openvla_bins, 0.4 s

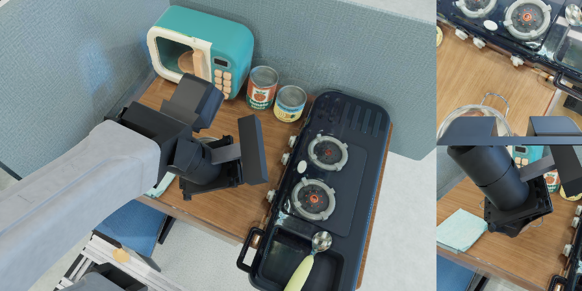R -18 70 563, 46 32 83, 7 92 -39, 6. Camera 607, 0 -52 -86

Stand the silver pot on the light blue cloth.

85 122 144 127 111 101 0
